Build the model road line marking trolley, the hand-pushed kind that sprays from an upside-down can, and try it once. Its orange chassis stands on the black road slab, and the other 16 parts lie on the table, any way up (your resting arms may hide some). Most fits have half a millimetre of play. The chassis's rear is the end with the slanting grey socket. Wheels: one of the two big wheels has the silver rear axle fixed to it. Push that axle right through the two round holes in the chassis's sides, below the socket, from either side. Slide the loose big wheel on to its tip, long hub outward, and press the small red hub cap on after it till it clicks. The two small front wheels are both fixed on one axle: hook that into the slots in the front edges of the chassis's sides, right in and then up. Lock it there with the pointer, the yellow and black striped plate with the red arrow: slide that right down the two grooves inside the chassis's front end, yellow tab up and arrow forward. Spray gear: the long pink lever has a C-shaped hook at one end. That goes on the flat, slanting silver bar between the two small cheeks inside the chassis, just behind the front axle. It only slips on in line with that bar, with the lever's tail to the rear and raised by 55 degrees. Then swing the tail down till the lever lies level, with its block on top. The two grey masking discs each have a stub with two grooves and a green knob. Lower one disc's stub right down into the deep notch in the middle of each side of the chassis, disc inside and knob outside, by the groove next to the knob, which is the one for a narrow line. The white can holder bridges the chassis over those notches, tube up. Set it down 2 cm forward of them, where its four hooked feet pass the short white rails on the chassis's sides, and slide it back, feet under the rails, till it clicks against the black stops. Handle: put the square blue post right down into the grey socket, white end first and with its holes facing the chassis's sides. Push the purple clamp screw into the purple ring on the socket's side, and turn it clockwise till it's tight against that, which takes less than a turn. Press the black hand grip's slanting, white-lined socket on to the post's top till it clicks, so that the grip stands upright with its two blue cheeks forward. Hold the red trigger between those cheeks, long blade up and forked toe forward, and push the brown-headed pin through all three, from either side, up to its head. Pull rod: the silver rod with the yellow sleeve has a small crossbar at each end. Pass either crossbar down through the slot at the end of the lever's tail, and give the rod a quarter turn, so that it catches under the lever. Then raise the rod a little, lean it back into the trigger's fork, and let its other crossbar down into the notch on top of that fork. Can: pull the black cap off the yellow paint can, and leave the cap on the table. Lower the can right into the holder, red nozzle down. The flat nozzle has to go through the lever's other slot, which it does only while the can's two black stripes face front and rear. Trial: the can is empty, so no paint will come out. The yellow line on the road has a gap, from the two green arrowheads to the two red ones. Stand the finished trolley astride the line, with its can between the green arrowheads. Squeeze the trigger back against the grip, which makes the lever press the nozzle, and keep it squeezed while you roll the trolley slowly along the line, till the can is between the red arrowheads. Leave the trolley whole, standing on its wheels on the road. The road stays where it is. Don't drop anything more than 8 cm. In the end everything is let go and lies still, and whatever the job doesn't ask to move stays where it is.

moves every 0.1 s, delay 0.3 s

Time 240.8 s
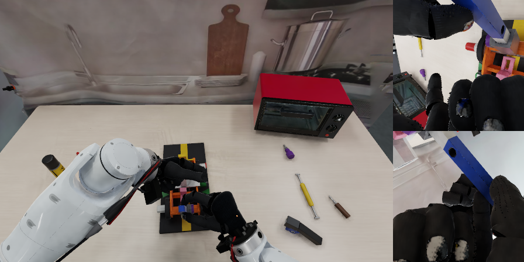C547 R489627303401501490510535407010e590610223 L499625318588527461503579561059e407607248

hold
R500507503
R499513505
R499516506
R500513505
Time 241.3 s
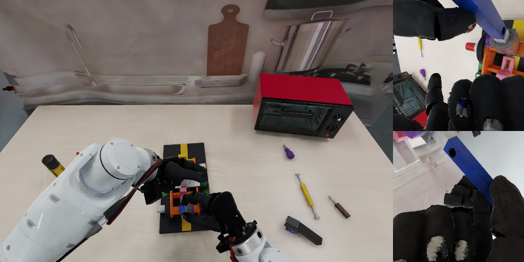C547 R489628303401501490510535407010e589611224 L499625318588527461503579561059e407607248

R500511504
R500506503
R500505502
R500505502
